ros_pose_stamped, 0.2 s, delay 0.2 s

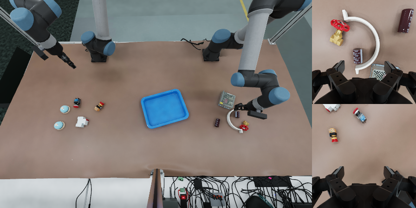R 329 -523 317, 0 1 -100, -66 -75 -1, 85. L 581 627 104, 0 0 -100, -27 -96 0, 85. Camera 828 35 938, -34 -2 -94, -1 100 -2
right_pose: {position: {x: 0.3291, y: -0.5229, z: 0.3171}, orientation: {x: -0.936, y: 0.352, z: -0.001, w: 0.004}}
right_gripper: {position: 0.0849}
left_pose: {position: {x: 0.5812, y: 0.6272, z: 0.1043}, orientation: {x: -0.990, y: 0.139, z: 0.000, w: 0.001}}
left_gripper: {position: 0.0849}

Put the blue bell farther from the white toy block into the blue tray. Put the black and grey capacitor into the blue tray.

right_pose: {position: {x: 0.3291, y: -0.5229, z: 0.3170}, orientation: {x: -0.936, y: 0.352, z: -0.001, w: 0.004}}
left_pose: {position: {x: 0.5922, y: 0.6462, z: 0.0741}, orientation: {x: -0.993, y: 0.117, z: 0.000, w: 0.001}}
